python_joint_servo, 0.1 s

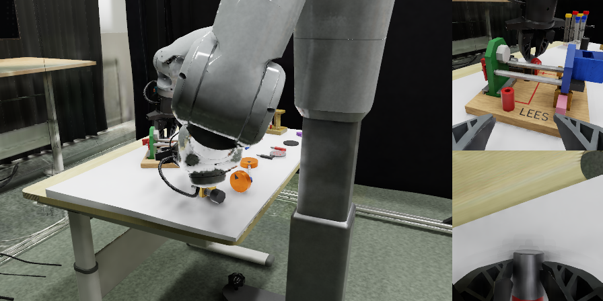R joints -36 -70 20 -33 110 39 -39, 556 -263 20, 23 -8 -97, -38 -93 -1, 25. L joints 79 -58 -21 -82 -27 -16 11, 371 -51 66, 69 -68 -27, -70 -71 0, 49. Camera -139 736 389, 41 -85 -32, -90 -43 0
right.servo_j([-0.629, -1.215, 0.357, -0.573, 1.918, 0.681, -0.686])
right.gripper.move(0.025)
left.servo_j([1.375, -1.018, -0.364, -1.440, -0.472, -0.285, 0.201])
left.gripper.move(0.049)

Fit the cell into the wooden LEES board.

right.servo_j([-0.630, -1.203, 0.361, -0.599, 1.928, 0.682, -0.705])
right.gripper.move(0.000)
left.gripper.move(0.050)
